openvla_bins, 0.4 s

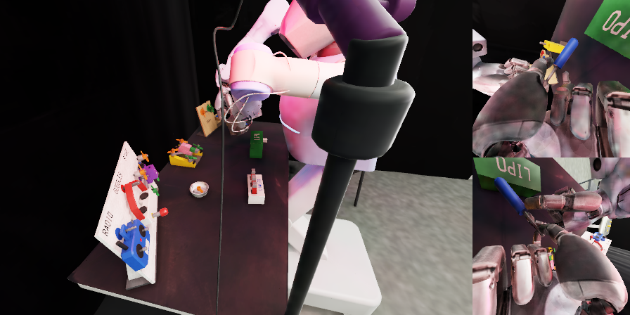R -29 -190 1039, 51 86 5, 62 -33 -72, 3, tips -44 -84 193, -43 -94 193, -28 -75 101, -8 -76 93, 11 -84 84. L 14 -177 1056, 27 -14 95, -41 88 24, 34, tips -49 74 196, -47 116 195, -28 79 96, -7 80 91, 13 87 82. Camera 597, 0 -83 -55

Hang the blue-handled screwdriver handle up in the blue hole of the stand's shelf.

128 128 128 128 128 128 0 128 128 128 128 128 128 128 128 128 128 128 128 128 128 128 129 127 133 128 128 128 94 128 128 128 128 128 128 128 128 128 128 128 128 128 128 128
